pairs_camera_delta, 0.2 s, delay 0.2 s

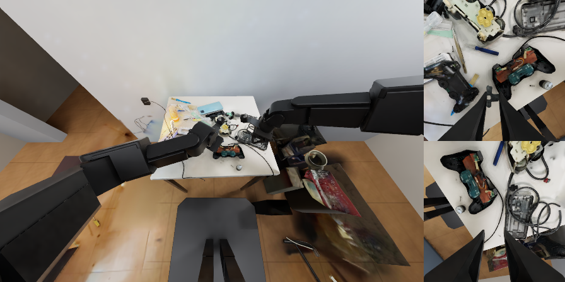R 198 -9 545, -16 51 84, 39 -75 53, 35. L 5 16 559, 18 26 95, 83 48 -29, 21. Base. Camera 582, -1 -50 -87

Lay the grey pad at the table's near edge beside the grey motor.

R: position x=+7 y=-33 z=+29 rotation rx=+2.1 ry=-6.1 rz=-7.1 grip=-1 | L: position x=+28 y=+43 z=-18 rotation rx=+0.7 ry=+1.8 rz=+3.1 grip=-4 | base forward=+0 left=+0 turn_left=-0.1
